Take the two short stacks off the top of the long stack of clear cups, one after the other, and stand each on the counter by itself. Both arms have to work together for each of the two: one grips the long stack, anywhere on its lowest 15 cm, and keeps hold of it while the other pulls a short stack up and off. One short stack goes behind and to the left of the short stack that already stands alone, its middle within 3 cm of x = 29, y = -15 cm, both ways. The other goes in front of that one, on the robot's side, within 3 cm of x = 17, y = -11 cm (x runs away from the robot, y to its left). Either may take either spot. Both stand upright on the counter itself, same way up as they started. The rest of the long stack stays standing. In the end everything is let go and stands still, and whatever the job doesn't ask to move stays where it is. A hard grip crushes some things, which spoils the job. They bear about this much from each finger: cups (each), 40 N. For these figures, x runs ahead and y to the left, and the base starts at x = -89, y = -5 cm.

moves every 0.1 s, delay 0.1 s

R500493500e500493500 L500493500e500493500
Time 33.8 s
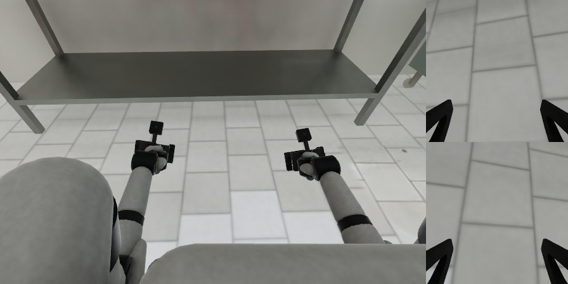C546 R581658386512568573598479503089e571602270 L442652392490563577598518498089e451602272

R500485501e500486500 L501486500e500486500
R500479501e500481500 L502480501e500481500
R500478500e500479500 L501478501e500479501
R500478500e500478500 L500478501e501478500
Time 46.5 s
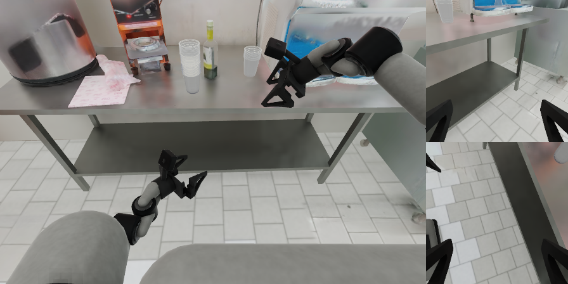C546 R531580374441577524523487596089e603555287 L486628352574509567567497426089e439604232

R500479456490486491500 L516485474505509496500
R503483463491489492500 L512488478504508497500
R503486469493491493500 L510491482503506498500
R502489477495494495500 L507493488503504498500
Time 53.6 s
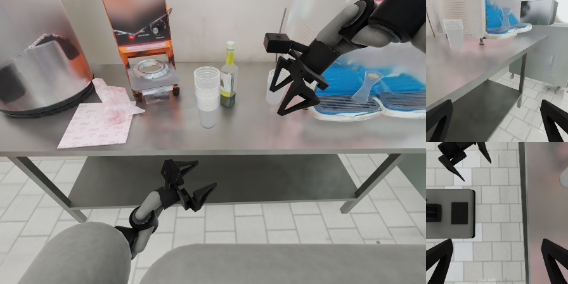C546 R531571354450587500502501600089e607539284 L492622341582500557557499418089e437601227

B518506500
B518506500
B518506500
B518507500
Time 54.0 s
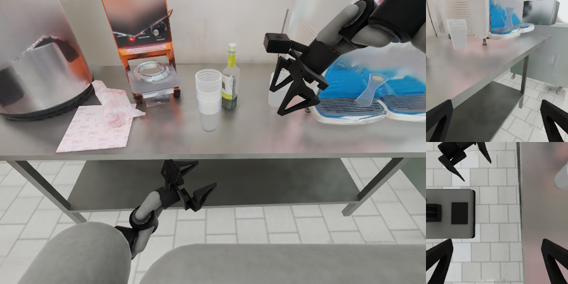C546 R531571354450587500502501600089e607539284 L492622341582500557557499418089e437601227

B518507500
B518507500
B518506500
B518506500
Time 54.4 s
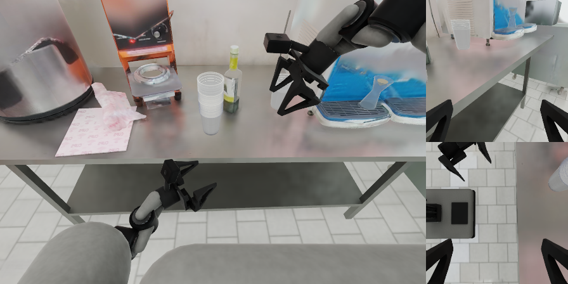C546 R531571354450587500502501600089e607539284 L492622341582500557557499418089e437601227

B518506500
B518506500
B518506500
B518507500
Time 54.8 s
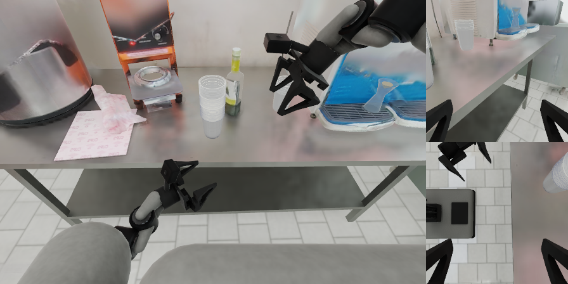C546 R531571354450587500502501600089e607539284 L492622341582500557557499418089e437601227

B518507500
B518507500
B519506500
B519506500
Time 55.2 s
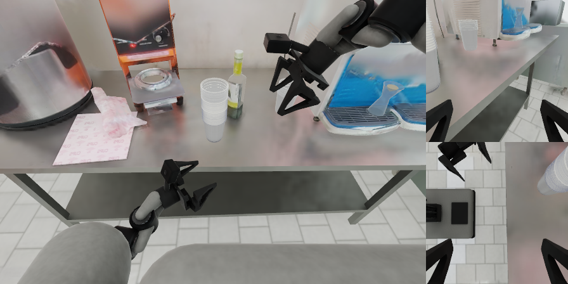C546 R531571354450587500502501600089e607539284 L492622341582500557557499418089e437601227

B519506500
B518506500
B518506500
B518507500
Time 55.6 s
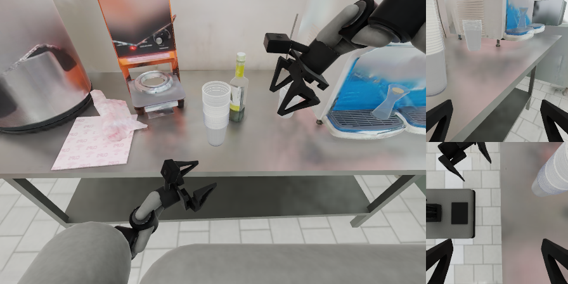C546 R531571354450587500502501600089e607539284 L492622341582500557557499418089e437601227

B518507500
B518507500
B518506500
B518506500
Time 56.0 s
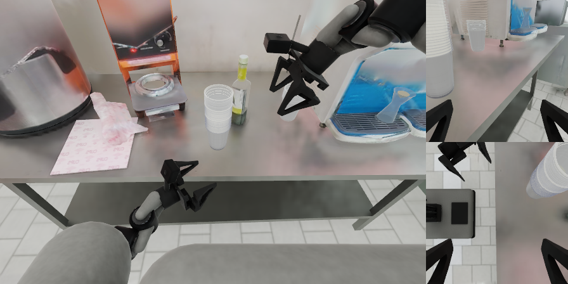C546 R531571354450587500502501600089e607539284 L492622341582500557557499418089e437601227

B518506500
B518506500
B518506500
B518506500
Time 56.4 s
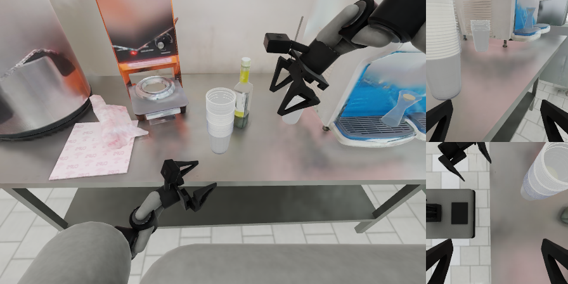C546 R531571354450587500502501600089e607539284 L492622341582500557557500418089e437601227

B518507500
B518507500
B518507500
B518506500
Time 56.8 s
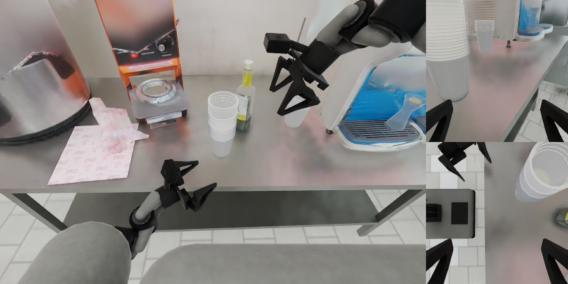C546 R531571354450587500502501600089e607539284 L492622341582500557557499418089e437601227

B518506500
B518506500
B518506500
B518507500
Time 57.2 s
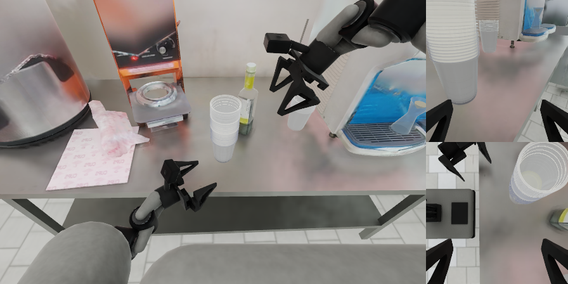C546 R531571354450587500502501600089e607539284 L492622341582500557557499418089e437601227

B518507500
B518507500
B518506500
B518506500
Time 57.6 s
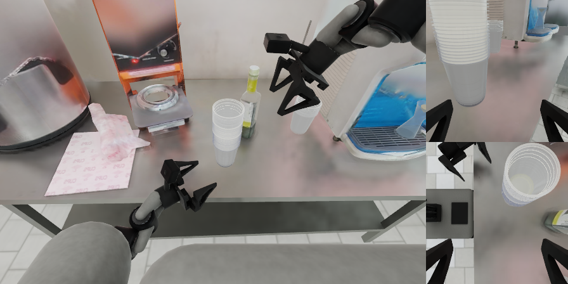C546 R531571354450587500502501600089e607539284 L492622341582500557557499418089e437601227

B518506500
B518506500
B519506500
B519506500
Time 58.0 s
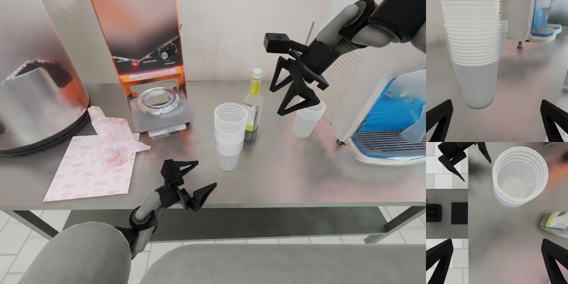C546 R531571354450587500502501600089e607539284 L492622341582500557557500418089e437601227

B519507500
B518507500
B518507500
B518506500
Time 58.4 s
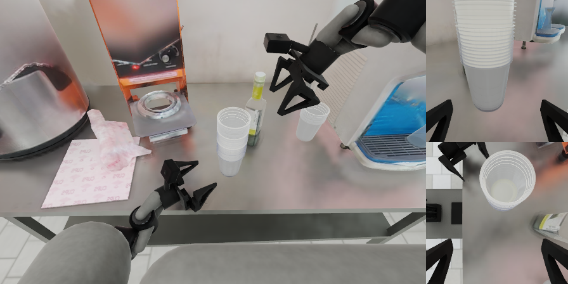C546 R531571354450587500502501600089e607539284 L492622341582500557557500418089e437601227

B518506500
B518506500
B513505500
B509503500
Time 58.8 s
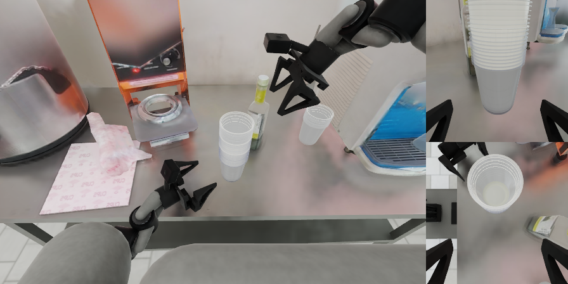C546 R531571354450587500502501600089e607539283 L492622341582500557557500418089e437601227

hold
hold
hold
hold
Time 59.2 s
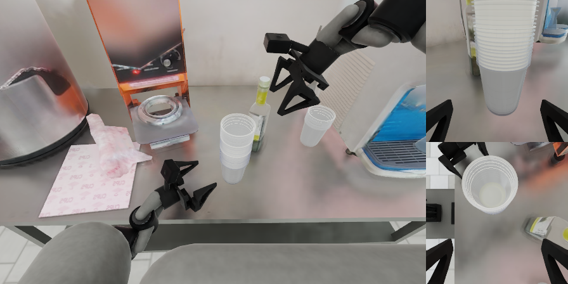C546 R531571354450587500502501600089e607539284 L492622341582500557557500418089e437601228

hold
L505503501
L511506503
L519511507501501501500
L523512511
L523507513
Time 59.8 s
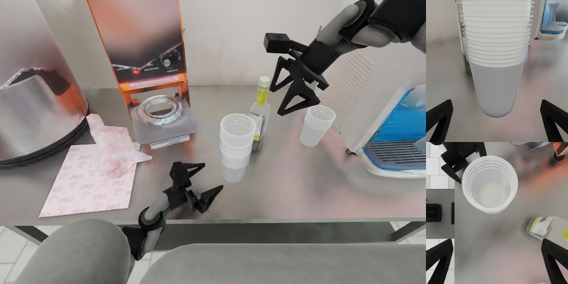C546 R531571354450587500502501600089e607539284 L498626342583501555555500417089e439603230

L521502515
L519499516
L519499516
L519498516
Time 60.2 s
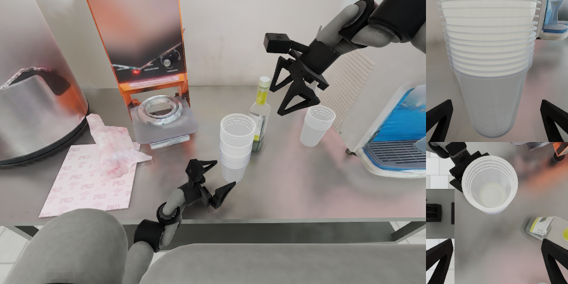C546 R531571354450587500502501600089e607539284 L507628348583500556556501417089e444606236

L519499516
L514498513
L510499510
L506500506
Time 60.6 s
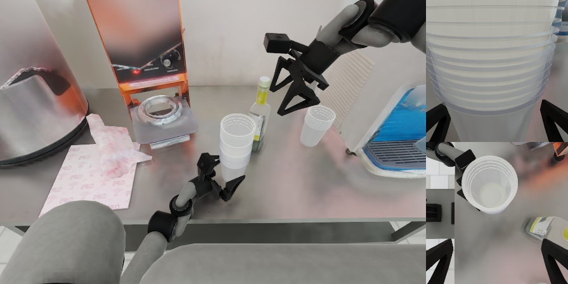C546 R531571354450587500502501600089e607539284 L513627352583499556556501417089e448608241

L503500503
hold
hold
R500507498 L501500501500500500495
R499515496 L500500501500500500495
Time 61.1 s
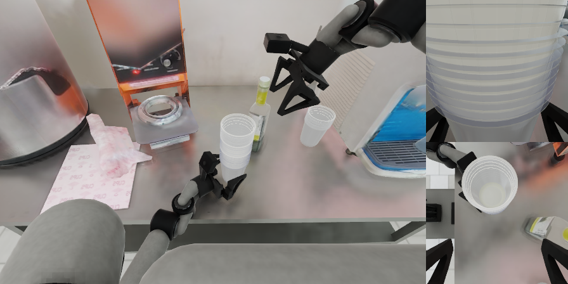C546 R531571354450587500502501600089e607539284 L514628353583499556556501417088e448608242

R497527493499499501500 L500499501500500500490
R495537490 L501499501500500500490
R488533493 L501499500500500500490
R481524496e493508507 L500500500500500500490
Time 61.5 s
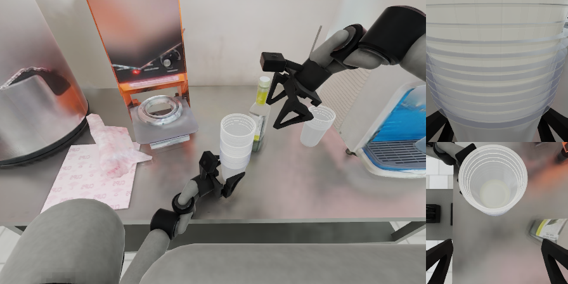C546 R530584352450587499501502600089e607543283 L514628353583500556556501417073e448608242

R480513499e492503509 L500500499500500500490
R486506502 L500500499500500500490
R493502502 L500500499500500500495
R497501500 L500499500500500500495
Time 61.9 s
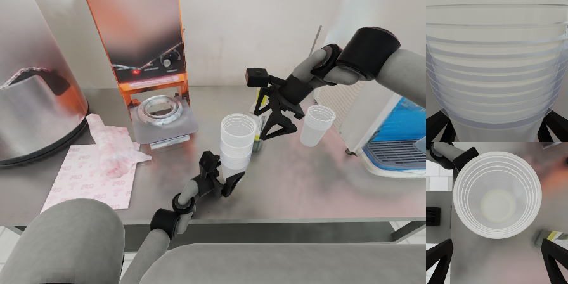C546 R523588351449586498500502600089e605546285 L514628353583500556556501417072e448608242

L500499500500500500495
R502501501 L500500500500500500505
R501501501
hold
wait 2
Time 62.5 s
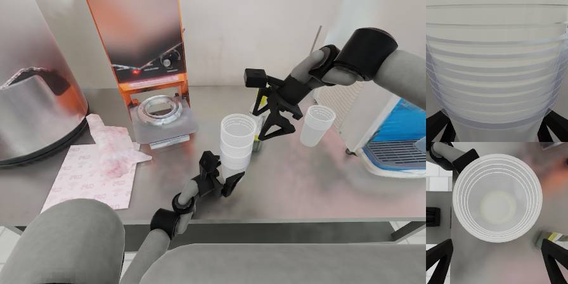C546 R523588351449586499501502600089e605546286 L514628353583500556556501417072e448608242

hold
R496503500
R491507500501501499500
R486508500
R483506500
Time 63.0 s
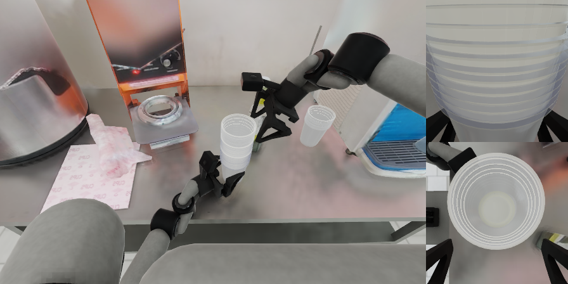C546 R520591351450587500502501600089e603548287 L514628353583499556556501417072e449608242

R484503501
R484502500
R485500500
R484500500e491497509
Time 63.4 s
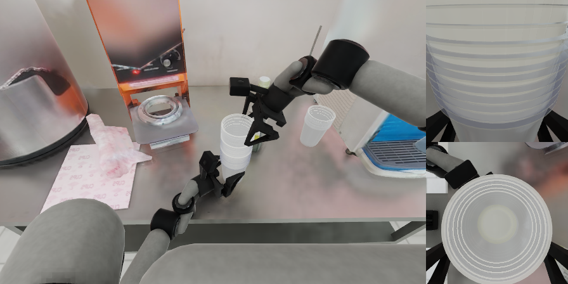C546 R514593351450587500502501600089e600550291 L514628353583499556556501417072e449608242

R486499501e492496508
R488498500
R493498500
R497499499
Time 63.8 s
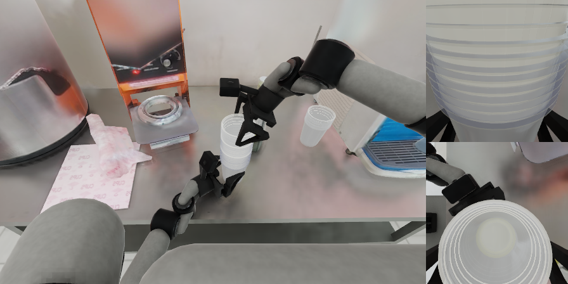C546 R510593352450587500502501600089e597550293 L514628353583499556556501417072e449608242

hold
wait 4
R500499500500500500495
R500499500500500500495
R500499500500500500490
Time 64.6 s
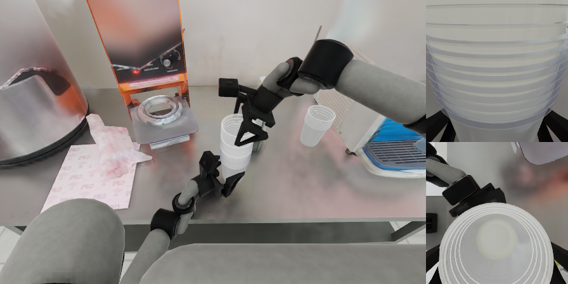C546 R510593352450587500502501600086e597550293 L514628353583499556556501417072e449608242

R500499500500500500490
R500499500500500500490
R500499500500500500495
R499499500500500500495
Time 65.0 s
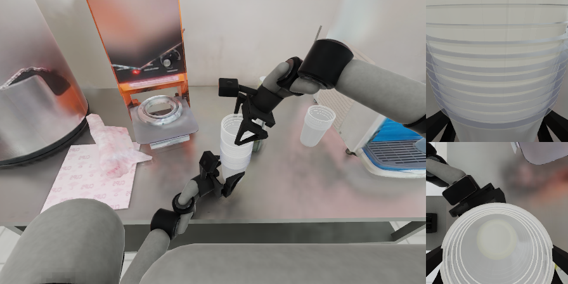C546 R510593352450587500502501600082e597550293 L514628353583499556556501417072e449608242

R500493500500500500495
R501487501500500500505
R501476500
R500467500
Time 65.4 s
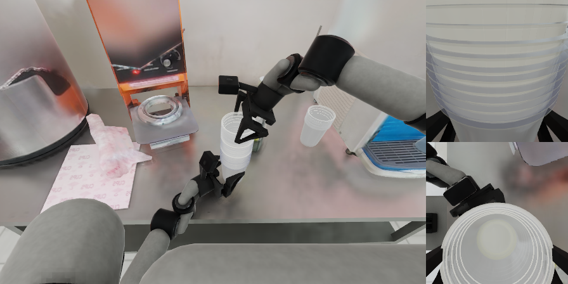C546 R510589352451587500503501600082e597547294 L514628353583499556556501417072e449608242

R499455499
R499449499
R499452500
R499459499
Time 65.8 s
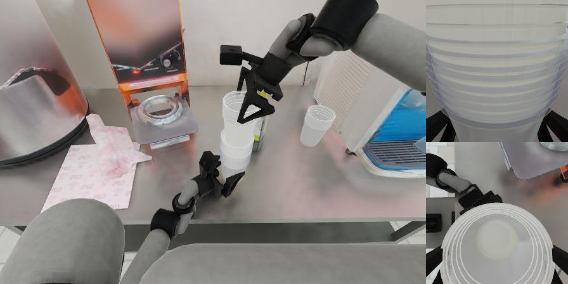C546 R510571352451587501503500600082e597540295 L514628353583499556556501417072e449608242

R499472498
R500480500
R500491499
R500496499
